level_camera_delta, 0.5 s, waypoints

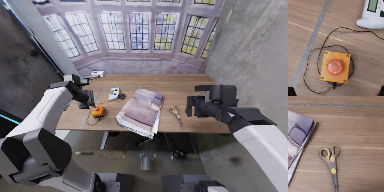R 267 424 266, 1 69 72, 100 -2 0, 74. L -360 475 340, -14 88 45, 95 -1 32, 36. Camera 640, -1 73 68, 100 2 0

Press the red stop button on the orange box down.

R500500500 L485531533500499500464
